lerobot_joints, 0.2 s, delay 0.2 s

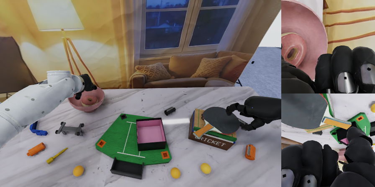R joints -84 -24 84 -84 -17 -56 30, 432 -359 221, -12 34 -93, -94 -34 0, 47, tips -66 -103 192, -54 -161 206, -50 -116 104, -25 -109 113, -14 -106 107. L joints 33 -61 -31 -48 107 -28 -9, 698 325 152, 32 56 -76, 87 -49 0, 84, tips -53 88 213, -39 191 218, -23 116 122, -2 110 119, 11 106 111. Camera 164 -9 619, 72 1 -69, 0 -100 -2
{"right_j1.pos": -83.5, "right_j2.pos": -23.7, "right_j3.pos": 83.8, "right_j4.pos": -83.7, "right_j5.pos": -16.8, "right_j6.pos": -56.1, "right_j7.pos": 30.3, "right_grip.pos": 50, "right_thumb_x.pos": -66.0, "right_thumb_y.pos": -102.6, "right_thumb_z.pos": 192.2, "right_index_x.pos": -53.5, "right_index_y.pos": -161.3, "right_index_z.pos": 205.7, "right_middle_x.pos": -49.9, "right_middle_y.pos": -116.0, "right_middle_z.pos": 103.8, "right_ring_x.pos": -25.5, "right_ring_y.pos": -108.8, "right_ring_z.pos": 112.8, "right_little_x.pos": -14.1, "right_little_y.pos": -106.5, "right_little_z.pos": 107.4, "left_j1.pos": 33.2, "left_j2.pos": -60.7, "left_j3.pos": -30.8, "left_j4.pos": -48.3, "left_j5.pos": 107.3, "left_j6.pos": -27.8, "left_j7.pos": -9.4, "left_grip.pos": 89, "left_thumb_x.pos": -52.7, "left_thumb_y.pos": 87.5, "left_thumb_z.pos": 212.6, "left_index_x.pos": -39.4, "left_index_y.pos": 191.4, "left_index_z.pos": 217.7, "left_middle_x.pos": -23.3, "left_middle_y.pos": 116.4, "left_middle_z.pos": 121.8, "left_ring_x.pos": -2.5, "left_ring_y.pos": 109.5, "left_ring_z.pos": 119.3, "left_little_x.pos": 11.2, "left_little_y.pos": 106.1, "left_little_z.pos": 111.4}

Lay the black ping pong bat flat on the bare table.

{"right_j1.pos": -73.4, "right_j2.pos": -30.2, "right_j3.pos": 74.2, "right_j4.pos": -82.0, "right_j5.pos": -27.4, "right_j6.pos": -57.5, "right_j7.pos": 28.6, "right_grip.pos": 49, "right_thumb_x.pos": -66.0, "right_thumb_y.pos": -102.6, "right_thumb_z.pos": 192.2, "right_index_x.pos": -53.5, "right_index_y.pos": -161.3, "right_index_z.pos": 205.7, "right_middle_x.pos": -49.9, "right_middle_y.pos": -116.0, "right_middle_z.pos": 103.8, "right_ring_x.pos": -25.5, "right_ring_y.pos": -108.8, "right_ring_z.pos": 112.8, "right_little_x.pos": -14.1, "right_little_y.pos": -106.5, "right_little_z.pos": 107.4, "left_j1.pos": 32.9, "left_j2.pos": -60.1, "left_j3.pos": -31.2, "left_j4.pos": -49.5, "left_j5.pos": 107.0, "left_j6.pos": -28.3, "left_j7.pos": -9.9, "left_grip.pos": 92, "left_thumb_x.pos": -52.5, "left_thumb_y.pos": 87.5, "left_thumb_z.pos": 212.6, "left_index_x.pos": -39.2, "left_index_y.pos": 191.2, "left_index_z.pos": 217.7, "left_middle_x.pos": -23.3, "left_middle_y.pos": 116.4, "left_middle_z.pos": 121.8, "left_ring_x.pos": -2.5, "left_ring_y.pos": 109.5, "left_ring_z.pos": 119.3, "left_little_x.pos": 11.2, "left_little_y.pos": 106.1, "left_little_z.pos": 111.4}
